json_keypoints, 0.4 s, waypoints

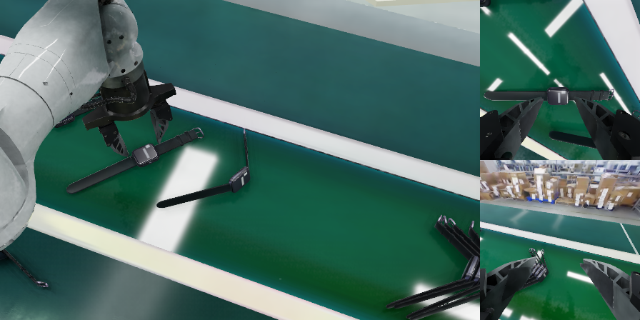R 466 -296 153, 80 22 -56, 26 -96 -1, 79. L 509 347 31, -10 -13 -99, 75 -66 1, 52. Camera 96 15 784, 50 19 -85, 36 -93 0
{"right": {"points": [370.5, -322.4, 220.9, 453.0, -248.1, 153.7, 479.1, -343.3, 153.0]}, "left": {"points": [521.8, 362.2, 149.7, 536.7, 323.3, 31.5, 482.1, 370.8, 31.1]}}

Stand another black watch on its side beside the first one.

{"left": {"points": [521.0, 360.7, 138.5, 535.8, 321.6, 20.2, 480.6, 370.0, 20.1]}}
